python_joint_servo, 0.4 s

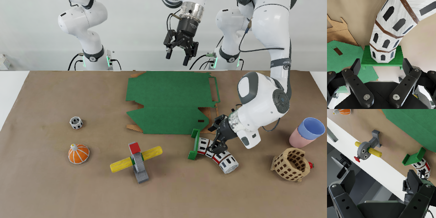R joints 34 3 31 -107 -52 103 -124, 403 44 288, 70 -29 -65, -20 79 -57, 88. L joints -6 27 -12 -93 -23 118 -79, 638 174 90, -11 -42 -90, 97 -23 -1, 87. Camera 1045 -31 878, -58 3 -81, 2 100 2
right.servo_j([0.596, 0.051, 0.549, -1.874, -0.910, 1.795, -2.163])
right.gripper.move(0.088)
left.servo_j([-0.105, 0.479, -0.209, -1.629, -0.400, 2.052, -1.382])
left.gripper.move(0.087)

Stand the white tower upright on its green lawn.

right.servo_j([0.636, 0.126, 0.574, -1.812, -1.006, 1.744, -2.341])
left.servo_j([-0.105, 0.479, -0.209, -1.628, -0.400, 2.052, -1.382])
